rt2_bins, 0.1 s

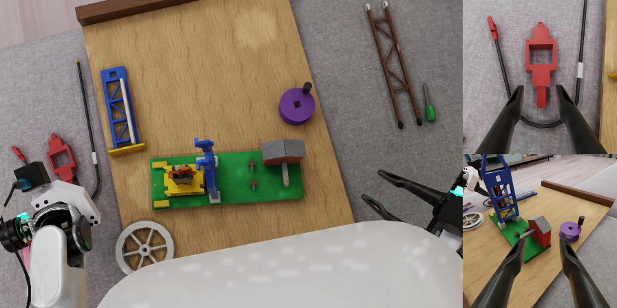R 207 -183 152, 71 66 -25, 68 -73 0, 33. L 314 246 29, 63 11 -77, 21 -98 4, 30. Camera 163 17 781, 19 -4 -98, -20 -98 0

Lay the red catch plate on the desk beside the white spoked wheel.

0 128 128 128 128 128 128 36 129 128 127 128 128 128 42
